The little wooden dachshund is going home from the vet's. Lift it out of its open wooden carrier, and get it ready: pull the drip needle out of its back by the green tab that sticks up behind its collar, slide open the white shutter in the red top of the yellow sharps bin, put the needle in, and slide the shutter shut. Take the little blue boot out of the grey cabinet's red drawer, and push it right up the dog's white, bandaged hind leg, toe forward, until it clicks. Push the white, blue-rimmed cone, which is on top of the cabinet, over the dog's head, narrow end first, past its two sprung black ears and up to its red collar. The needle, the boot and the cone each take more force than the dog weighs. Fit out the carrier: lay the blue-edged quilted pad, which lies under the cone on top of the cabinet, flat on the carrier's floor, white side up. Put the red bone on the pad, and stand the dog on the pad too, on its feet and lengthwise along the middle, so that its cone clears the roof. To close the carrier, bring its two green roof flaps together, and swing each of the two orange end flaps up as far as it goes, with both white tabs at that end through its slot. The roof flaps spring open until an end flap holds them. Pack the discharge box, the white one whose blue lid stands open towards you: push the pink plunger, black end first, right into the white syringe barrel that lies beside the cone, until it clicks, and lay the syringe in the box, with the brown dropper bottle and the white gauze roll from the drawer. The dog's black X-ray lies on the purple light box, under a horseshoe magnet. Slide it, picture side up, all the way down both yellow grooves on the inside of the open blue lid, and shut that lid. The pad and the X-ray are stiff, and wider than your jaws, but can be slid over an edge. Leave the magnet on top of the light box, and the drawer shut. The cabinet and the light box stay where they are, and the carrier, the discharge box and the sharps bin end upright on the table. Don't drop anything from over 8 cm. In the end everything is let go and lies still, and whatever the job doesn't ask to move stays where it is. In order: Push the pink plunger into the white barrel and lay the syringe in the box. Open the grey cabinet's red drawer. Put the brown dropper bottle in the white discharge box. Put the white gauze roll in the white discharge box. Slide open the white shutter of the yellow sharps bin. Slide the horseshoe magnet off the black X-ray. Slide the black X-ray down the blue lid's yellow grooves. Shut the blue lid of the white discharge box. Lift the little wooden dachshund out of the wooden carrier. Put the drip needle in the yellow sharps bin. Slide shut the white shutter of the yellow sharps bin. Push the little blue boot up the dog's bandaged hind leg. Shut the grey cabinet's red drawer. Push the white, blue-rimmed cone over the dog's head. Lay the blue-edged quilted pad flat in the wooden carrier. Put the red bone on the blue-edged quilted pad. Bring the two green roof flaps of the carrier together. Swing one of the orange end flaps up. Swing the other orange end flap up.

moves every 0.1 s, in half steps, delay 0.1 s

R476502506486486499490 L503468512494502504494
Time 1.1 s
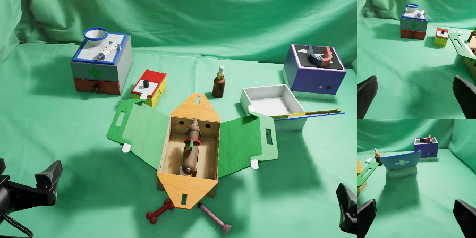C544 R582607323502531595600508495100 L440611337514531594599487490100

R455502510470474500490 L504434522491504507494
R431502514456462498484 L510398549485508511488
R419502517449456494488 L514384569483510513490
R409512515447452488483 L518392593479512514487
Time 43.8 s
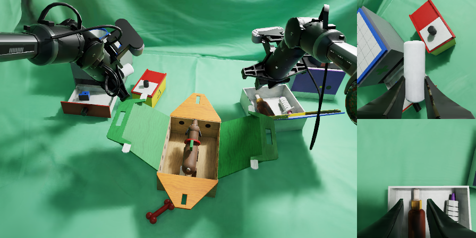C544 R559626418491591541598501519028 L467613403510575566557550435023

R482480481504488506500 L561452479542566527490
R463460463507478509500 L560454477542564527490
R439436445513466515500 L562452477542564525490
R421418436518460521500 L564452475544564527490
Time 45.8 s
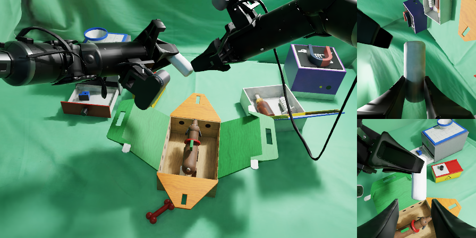C544 R512584378430564530551515585040 L499587389574529561456589510023

R495504512 L506496498
R495504510 L504496500
R495502510
R495504510
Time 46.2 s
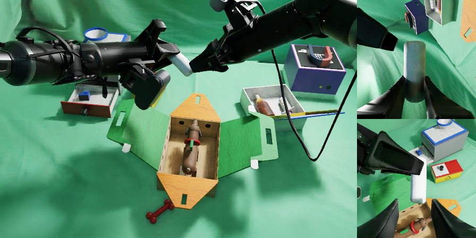C544 R512584379430564531551515585040 L500587388575528560457590511023

R497502508
R496500504
hold
hold
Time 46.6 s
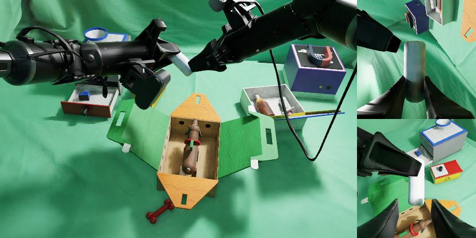C544 R512584380430564531551515584040 L500587388575528560457590511023

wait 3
R492510505502502502500
R483520509502504504500
R477528512
R475534512500504500500
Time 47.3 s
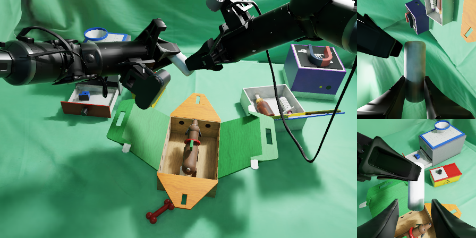C544 R509585381429562534552515584040 L500587388575528560457590512023

R477532510
R479528510
R488520505500500500460
R494512502500500500460
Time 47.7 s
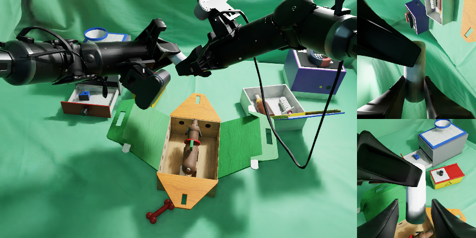C544 R505590383429562534553515583026 L500587388575528560457590512023

R500504502500500500474
R500502500500500500477
R500502498500500500478
R500502498500500500478
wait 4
L500500498498500500518
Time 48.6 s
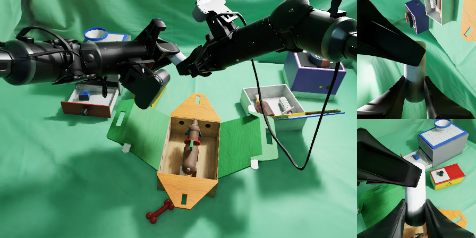C544 R505590383429562535553515583023 L500587389575528560457589512023

L500500498498500500518
L500500498500500500515
hold
hold
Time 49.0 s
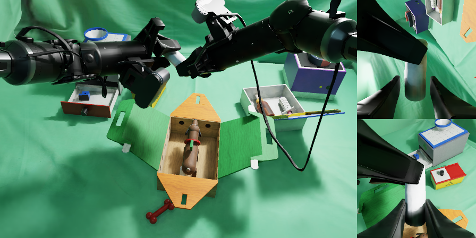C544 R505590383429562534553515583023 L499587389574528561458590510039

hold
hold
L480492482
L457486465498500500500
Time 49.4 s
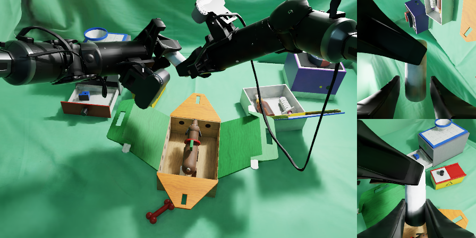C544 R505590383429562534553515583023 L499587388575528560457590511039

L448496472483484491500
L445510488469470484500
R533516511493510493490 L457528516458456477500
R562532523487520487490 L467538535452448476500
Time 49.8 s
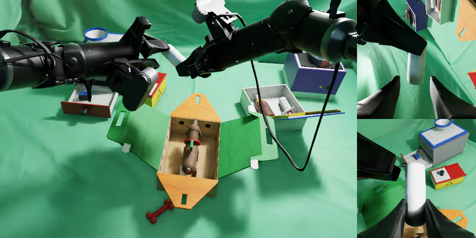C544 R505591383430562534553515583023 L492586385570530565462593498039

R597552536480532480490 L475544542450446472500
R624566546476538476490 L480548546448444472500
R634576547472542472490 L480546548449444470500
R636582547470542472490 L482542548449442470500
